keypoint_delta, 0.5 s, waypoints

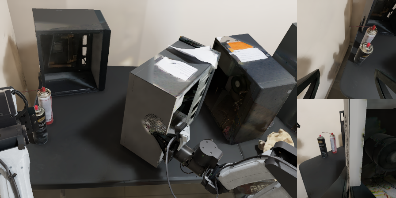R 133 673 545, -79 -3 61, 61 5 79, 4. L -311 596 484, -37 59 72, 89 0 46, 91. Camera 862, 10 68 73, 99 -15 0

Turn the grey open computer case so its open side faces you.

R367504453576498577582497557 L500500500504500502496500498
